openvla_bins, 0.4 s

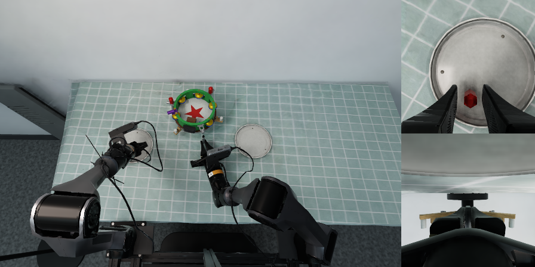R 13 41 868, -29 -75 59, -95 27 -12, 8. L -270 69 857, -18 3 98, 90 -41 17, 29. Camera 851, 0 -39 -92

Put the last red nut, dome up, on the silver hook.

128 128 128 128 128 128 0 128 130 133 129 127 126 77
